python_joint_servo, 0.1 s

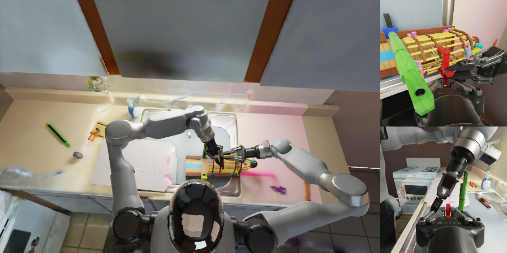R joints -127 -26 61 100 80 25 -58, 380 -127 179, -5 95 -30, 100 5 0, 15. L joints 151 67 -110 -87 149 35 -65, 338 -133 158, -43 -48 -77, 5 -86 51, 12. Camera -95 11 1228, 52 3 -85, 6 -100 1
right.servo_j([-2.211, -0.454, 1.070, 1.747, 1.390, 0.437, -1.019])
right.gripper.move(0.015)
left.servo_j([2.643, 1.176, -1.922, -1.518, 2.603, 0.612, -1.134])
left.gripper.move(0.012)

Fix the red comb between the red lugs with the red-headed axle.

right.servo_j([-2.214, -0.456, 1.071, 1.748, 1.390, 0.438, -1.026])
right.gripper.move(0.014)
left.servo_j([2.642, 1.168, -1.923, -1.532, 2.612, 0.601, -1.129])
left.gripper.move(0.000)
